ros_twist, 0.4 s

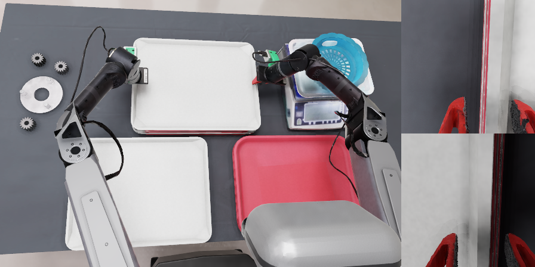R 620 -149 86, 11 26 -96, -3 -96 -27, 24. L 635 290 85, 27 -1 -96, -3 -100 0, 24. Camera 183 206 1010, 27 -14 -95, -7 -99 13

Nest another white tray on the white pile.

right_twist: {linear: {x: 0.002, y: 0.001, z: -0.008}, angular: {x: 0.00, y: 0.00, z: 0.00}}
right_gripper: {position: 0.025}
left_twist: {linear: {x: -0.001, y: 0.001, z: -0.010}, angular: {x: 0.00, y: 0.00, z: 0.00}}
left_gripper: {position: 0.025}
